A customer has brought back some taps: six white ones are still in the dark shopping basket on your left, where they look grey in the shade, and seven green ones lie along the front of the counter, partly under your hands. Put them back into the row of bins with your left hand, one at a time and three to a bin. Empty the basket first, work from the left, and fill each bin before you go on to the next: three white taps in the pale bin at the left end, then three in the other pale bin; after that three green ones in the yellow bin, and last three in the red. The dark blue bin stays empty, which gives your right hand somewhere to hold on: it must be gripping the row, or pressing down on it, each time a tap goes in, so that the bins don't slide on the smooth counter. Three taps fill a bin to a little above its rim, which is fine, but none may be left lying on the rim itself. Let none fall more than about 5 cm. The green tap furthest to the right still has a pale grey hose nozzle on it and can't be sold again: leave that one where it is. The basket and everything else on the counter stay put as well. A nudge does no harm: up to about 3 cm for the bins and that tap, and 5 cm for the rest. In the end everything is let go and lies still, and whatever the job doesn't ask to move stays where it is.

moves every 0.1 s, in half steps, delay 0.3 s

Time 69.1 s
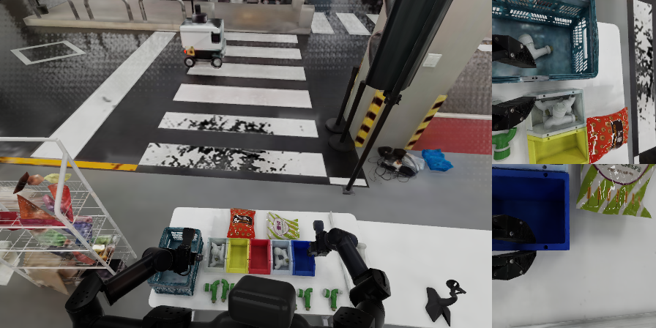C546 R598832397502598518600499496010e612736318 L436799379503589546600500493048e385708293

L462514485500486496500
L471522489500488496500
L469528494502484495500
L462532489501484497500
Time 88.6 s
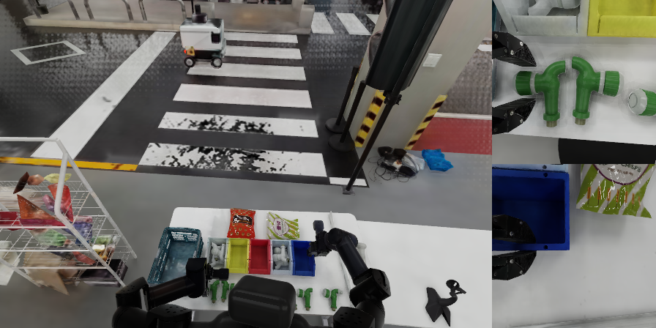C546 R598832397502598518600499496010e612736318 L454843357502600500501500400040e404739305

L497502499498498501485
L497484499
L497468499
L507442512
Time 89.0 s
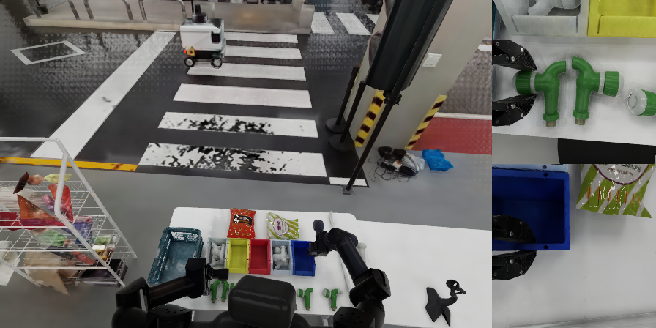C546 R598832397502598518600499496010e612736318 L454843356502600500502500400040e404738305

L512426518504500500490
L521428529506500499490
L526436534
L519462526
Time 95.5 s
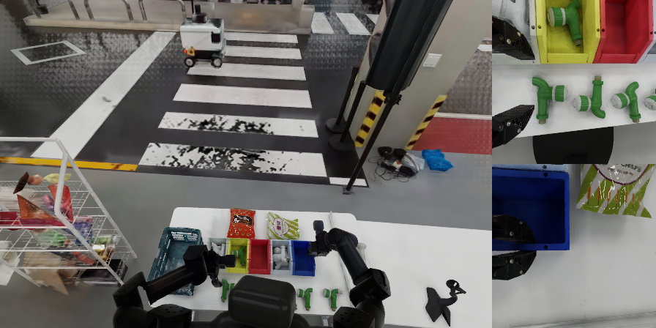C546 R598832397502598518600499496010e612736318 L473825361528596498491500400074e403737306

hold
hold
hold
L525512495500500500485
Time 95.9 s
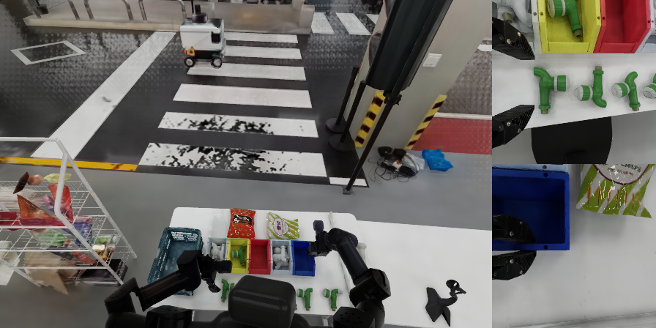C546 R598832397502598518600499496010e612736318 L472826358529596498490501400074e401737302

L547526494500500500485
L559538490497502499488
L554542495498500501495
L546548497
L539554496
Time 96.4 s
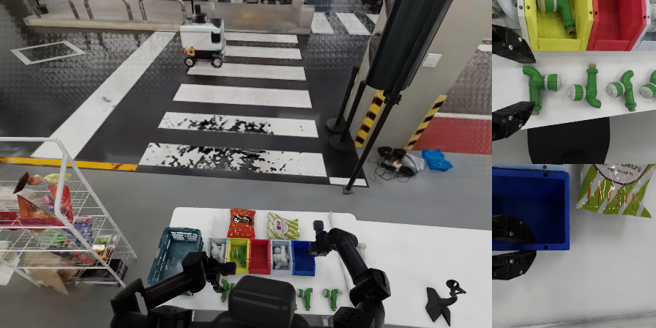C546 R598832397502598518600499496010e612736318 L480830357530595497490500401061e405741303

L520552498
L509548495
L499528498501500502465
L498510497501500502465
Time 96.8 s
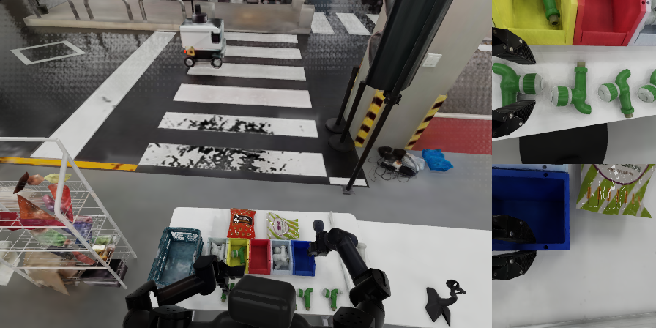C546 R598832397502598518600499496010e612736318 L489840357530595497490500401059e412747305

L499502498500500500474
L499500498500500500485
L499500498500500500485
L499500498498500501485
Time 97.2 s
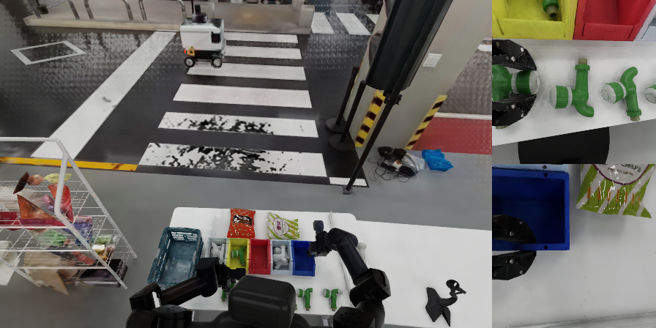C546 R598832397502598518600499496010e612736318 L488843357529596498490501401040e414748305

L500484500
L501466502
L504440511507502501490
L505424518513502502490
L511426528514502504490
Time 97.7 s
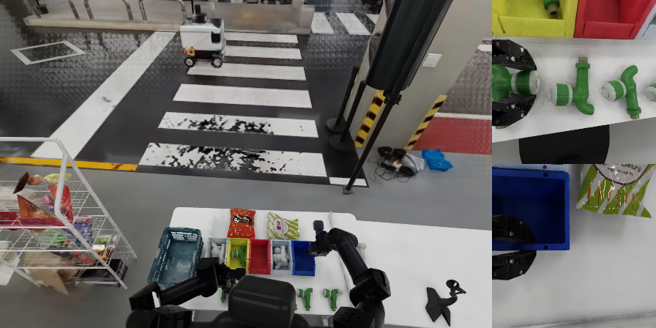C546 R598832397502598518600499496010e612736318 L488841356528596497490499400040e413747305

L517436534511502503490
L513462523505502502490
L506484510
hold
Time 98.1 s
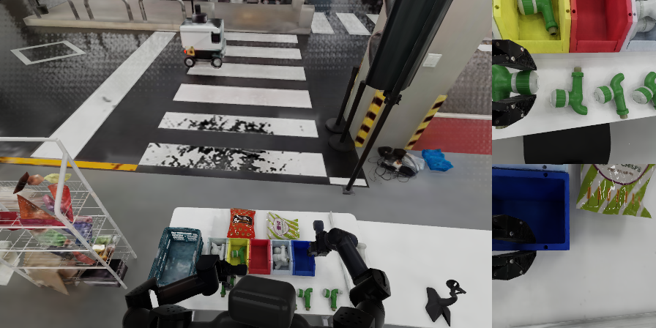C546 R598832397502598518600499496010e612736318 L489827360525597504489507401040e411745307

hold
L502498503
L502498503
hold
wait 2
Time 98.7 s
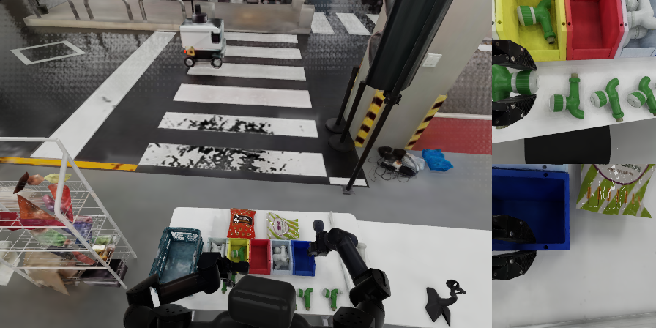C546 R598832397502598518600499496010e612736318 L490826361525597504489507401040e412744310

L503476510500500504490
L505454520499500507490
L518458545503500505490
L520478560502500508490
L518494565500500512490
L516500569501500511490
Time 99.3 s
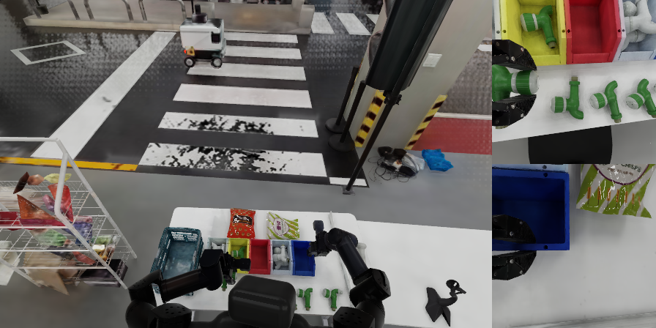C546 R598832397502598518600499496010e612736318 L491820366522598504489507401040e415742315

L515504567500500509490
L515506567499500510490
L515510567500498512490
L515514567501498511490
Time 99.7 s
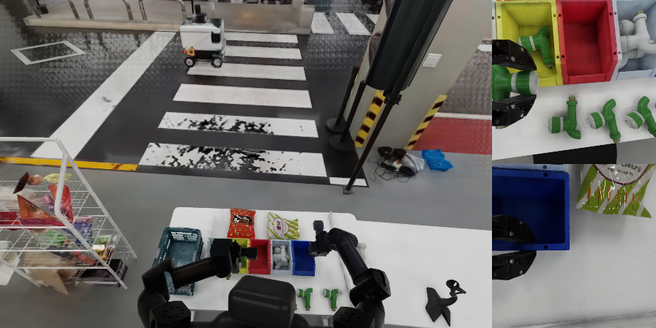C546 R598832397502598518600499496010e612736318 L495819378515599504488505401040e425741325

L511526560501500511490
L509534557500498512490
L505548541500498512490
L502558529499498510490
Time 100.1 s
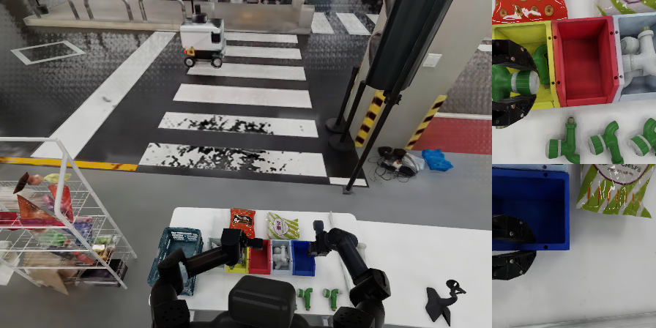C546 R598832397502598518600499496010e612736318 L499822391508600504487505401040e438739332

L497556511498498508490
L497544502
L496524497498500501514
L497510495498500501514
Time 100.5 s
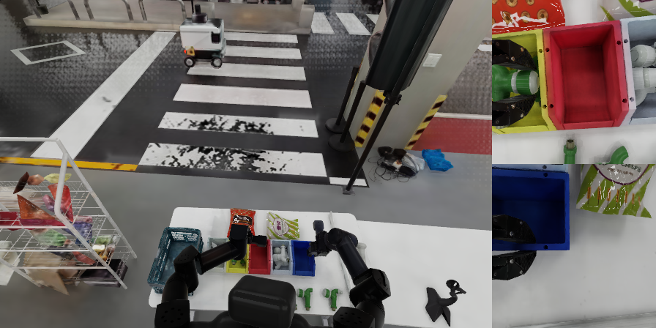C546 R598832397502598518600499496010e612736318 L500832398501600504488504401040e449739334

L500498496500500500512
L501496497500500500505
L499476498
L499454498
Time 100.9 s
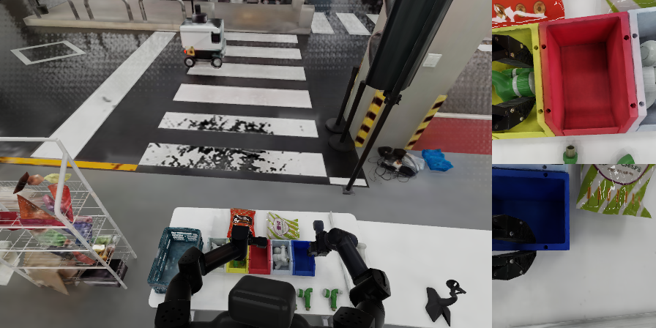C546 R598832397502598518600499496010e612736318 L500834398500600503488503401052e451740334

L501434502502498499522
L504426500501498497522
L501420481503496496516
L499418466505494497506
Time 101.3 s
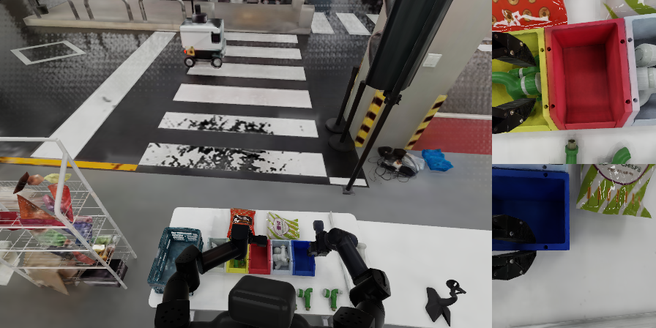C546 R598832397502598518600499496010e612736318 L499827397500600503489503401058e447738335

L503426452504496495500
L506432449503498496500
L503462469
L504488491
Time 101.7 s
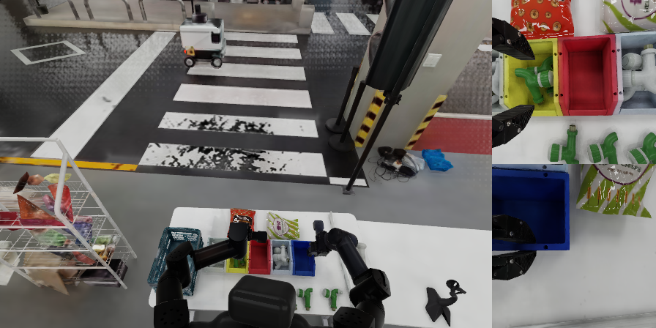C546 R598832397502598518600499496010e612736318 L499811391502600505493505400074e440734336

hold
hold
hold
hold
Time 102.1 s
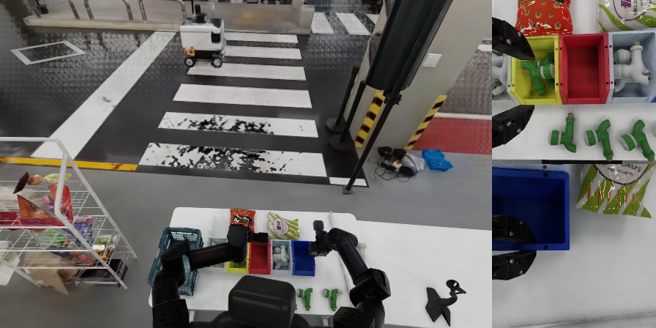C546 R598832397502598518600499496010e612736318 L499806388503600505494506400074e436734335

L499512482e495510491
L499538441497504502500e492534473
L501566387493510504500e485560449
L505578346489512501500e482574427
L509570332487510498500e480572419
L512550349488508495500e484558426
L509528397491504496500e490536449
